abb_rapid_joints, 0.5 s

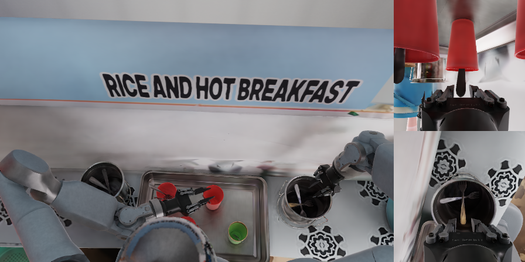R joints -90 -43 19 105 -141 -18 49, 343 -401 197, -5 21 -98, -96 -29 -1, 30. L joints 167 46 -65 -119 127 34 32, 338 -59 146, 43 -87 -24, 90 44 -1, 31. Camera -30 -46 1232, 49 3 -87, 4 -100 -1
T_ROB_R: MoveAbsJ [-89.8,-42.9,18.7,105.5,-141.4,-18.4,49.1], vmax, fine, tool0;
T_ROB_R: g_MoveTo 30.5;
T_ROB_L: MoveAbsJ [166.6,45.8,-64.6,-119.2,127.0,33.9,31.9], vmax, fine, tool0;
T_ROB_L: g_MoveTo 30.5;

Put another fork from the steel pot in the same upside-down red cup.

T_ROB_R: MoveAbsJ [-104.5,-41.2,24.9,108.9,-146.5,-10.1,37.5], vmax, fine, tool0;
T_ROB_R: g_MoveTo 31.1;
T_ROB_L: MoveAbsJ [150.8,25.5,-52.6,-131.7,128.1,28.6,24.4], vmax, fine, tool0;
T_ROB_L: g_MoveTo 30.6;
